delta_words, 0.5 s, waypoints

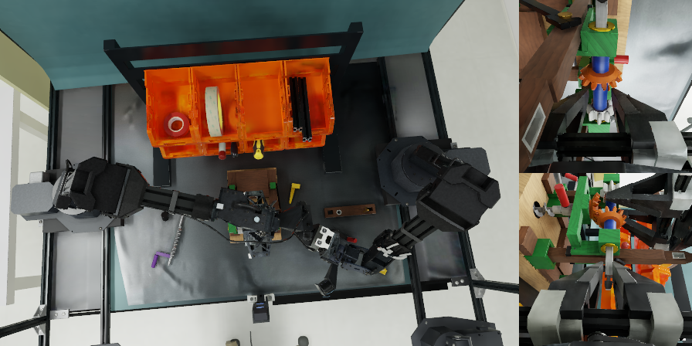R 80 900 64, -91 3 42, -2 -100 4, 7. L -25 895 67, -15 99 2, 10 3 -99, 23. Camera 1043, 0 98 22, 100 0 0

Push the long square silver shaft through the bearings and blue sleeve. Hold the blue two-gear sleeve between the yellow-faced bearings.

R left 11 near 1 tipaway 0 close 7 L right 0 open 1
